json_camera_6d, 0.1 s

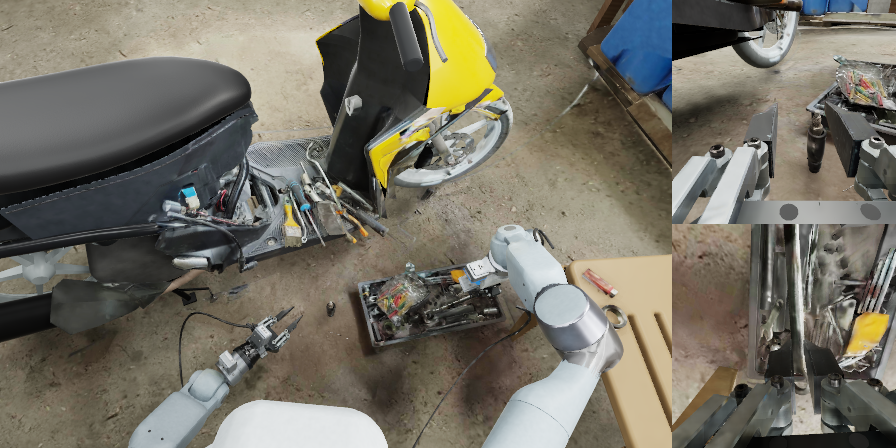R 396 198 1335, -1 48 88, -35 -82 45, 9. L -112 248 1306, 71 -56 43, 70 63 -33, 34. Camera 1434, 2 -48 -88
{"right": {"position": [0.396, 0.198, 1.335], "rotation": [-0.938, 0.296, -0.179, -0.346, -0.824, 0.450], "gripper": 0.009}, "left": {"position": [-0.112, 0.248, 1.306], "rotation": [0.091, -0.534, -0.841, 0.703, 0.632, -0.326], "gripper": 0.034}}

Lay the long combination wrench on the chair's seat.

{"right": {"position": [0.397, 0.169, 1.269], "rotation": [-0.972, 0.184, -0.145, -0.230, -0.863, 0.450], "gripper": 0.000}, "left": {"position": [-0.113, 0.248, 1.306], "rotation": [0.090, -0.535, -0.840, 0.703, 0.632, -0.327], "gripper": 0.034}}
